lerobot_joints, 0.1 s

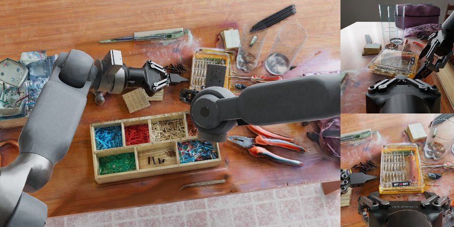R joints 13 65 -91 97 141 17 62, 514 -111 2, 47 -12 -87, -27 -96 -1, 102. L joints 27 -72 14 -44 -16 -7 66, 560 -57 19, 3 -90 -43, -100 -4 0, 0. Camera 107 45 986, 35 -5 -93, -13 -99 0
{"right_j1.pos": 13.4, "right_j2.pos": 64.9, "right_j3.pos": -90.5, "right_j4.pos": 96.5, "right_j5.pos": 140.7, "right_j6.pos": 16.6, "right_j7.pos": 61.6, "right_grip.pos": 100, "left_j1.pos": 26.8, "left_j2.pos": -71.8, "left_j3.pos": 14.0, "left_j4.pos": -44.3, "left_j5.pos": -15.8, "left_j6.pos": -6.9, "left_j7.pos": 65.6, "left_grip.pos": 0}

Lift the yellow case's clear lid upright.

{"right_j1.pos": 13.3, "right_j2.pos": 65.4, "right_j3.pos": -90.4, "right_j4.pos": 96.2, "right_j5.pos": 140.7, "right_j6.pos": 16.6, "right_j7.pos": 61.8, "right_grip.pos": 85, "left_j1.pos": 26.8, "left_j2.pos": -71.9, "left_j3.pos": 13.9, "left_j4.pos": -44.4, "left_j5.pos": -15.8, "left_j6.pos": -7.0, "left_j7.pos": 65.6, "left_grip.pos": 0}
